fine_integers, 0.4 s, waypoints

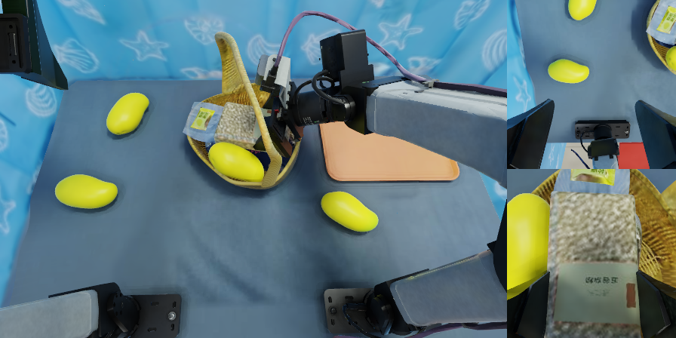R 337 -26 93, 17 86 -47, 98 -20 -1, 78. L 275 265 312, 47 -2 -88, -1 -100 2, 87. Camera 50 1 558, 39 -2 -92, -3 -100 1
33711,-2560,9320,-17467,-14174,-10349,7842,27541,26531,31232,30325,-116,7506,8700

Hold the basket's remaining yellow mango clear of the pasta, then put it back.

33387,-3911,11968,-16742,-13627,-10728,3844,27531,26526,31240,30323,-115,7506,8700
